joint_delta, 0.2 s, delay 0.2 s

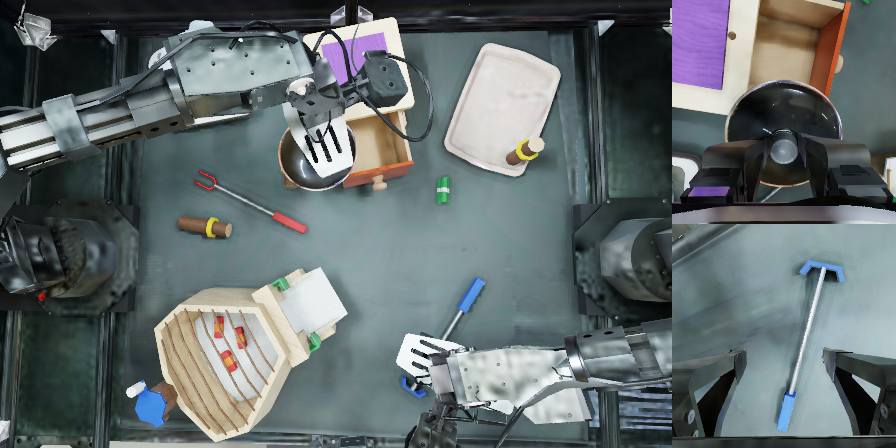R joints 18 10 20 15 64 -56, -158 -154 77, -20 -16 -97, 36 90 -22, 64. L joints 23 19 -8 -3 74 0, 163 49 145, -3 -8 -100, -93 -37 6, 24. Camera -1 5 702, 9 3 -100, 0 -100 -3

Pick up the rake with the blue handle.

R447380652494390481501 L419510464489499508476
